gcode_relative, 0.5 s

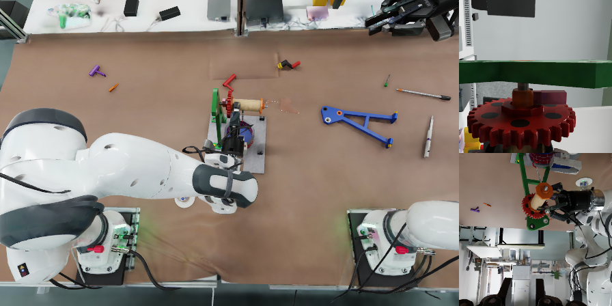R 469 -318 494, -14 91 -40, -99 -16 -1, 23. L 393 17 241, 98 -12 16, -16 3 99, 36. Camera -10 28 930, 33 2 -94, 0 -100 -3

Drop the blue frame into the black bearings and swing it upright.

T1 G91 G1 X0.0 Y0.0 Z0.0 A0.0 B0.0 C0.0 S23.4
T2 G91 G1 X1.3 Y6.2 Z0.4 A0.0 B0.0 C0.0 S0.1
